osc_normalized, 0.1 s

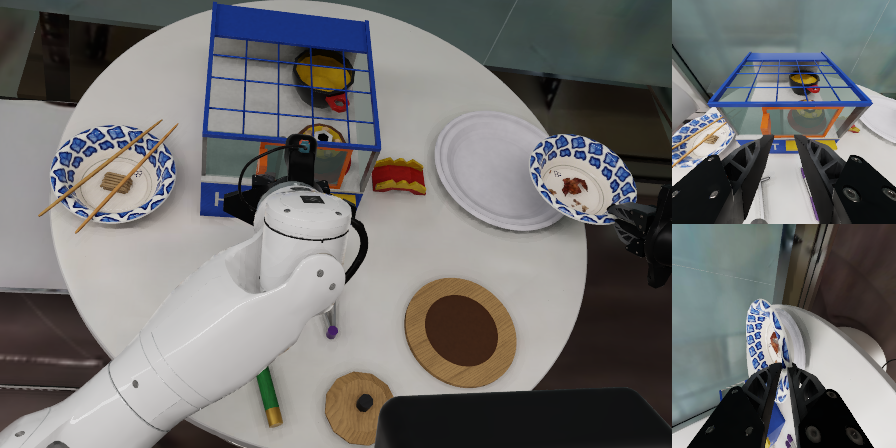R 456 -488 119, 77 18 -61, -59 -14 -79, 3. L 482 12 181, 82 -6 -57, -8 -100 0, 24. Camera 5 141 856, 50 -23 -83, -13 -97 19

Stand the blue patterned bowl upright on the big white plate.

[0.027, 0.020, -0.023, 0.000, 0.000, 0.000, 1.00, 0.000, 0.000, 0.000, 0.000, 0.000, 0.000, 0.33]
